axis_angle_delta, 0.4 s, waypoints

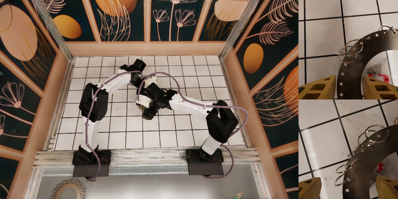R 238 13 107, 12 46 -88, 96 -29 -2, 59. L 354 -15 111, -7 -58 -81, -99 11 1, 27. Camera -154 14 957, 48 -2 -88, -2 -100 2

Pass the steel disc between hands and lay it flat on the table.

right position: 0.6 0.0 -0.4; rotation: -0.04 -0.59 -0.80 1.8; gripper: 5.9
left position: 0.0 0.0 0.0; gripper: 0.0
